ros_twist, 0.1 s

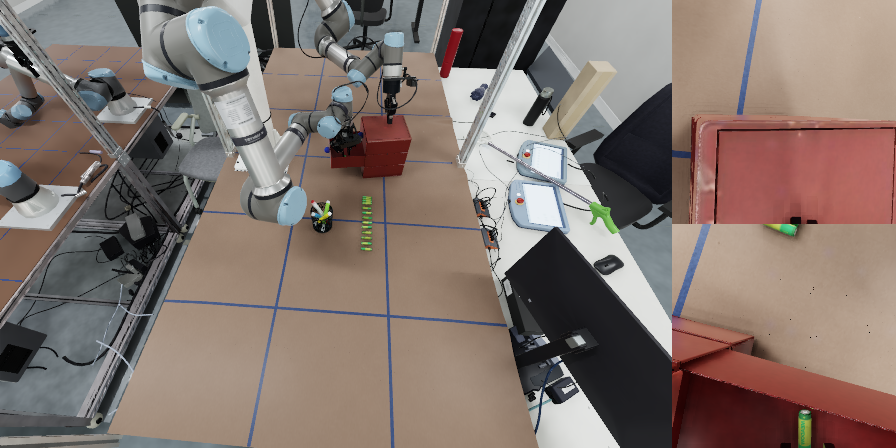R 408 -104 120, 6 12 -99, -92 -39 -10, 26. L 596 -12 232, 6 -42 -90, 14 -89 43, 8. Camera 431 -1133 1009, -4 58 -82, 100 6 0

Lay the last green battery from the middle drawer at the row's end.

right_twist: {linear: {x: 0.001, y: 0.007, z: -0.045}, angular: {x: 0.00, y: 0.00, z: -0.03}}
right_gripper: {position: 0.026}
left_twist: {linear: {x: 0.000, y: 0.000, z: 0.000}, angular: {x: 0.00, y: 0.00, z: 0.00}}
left_gripper: {position: 0.008}
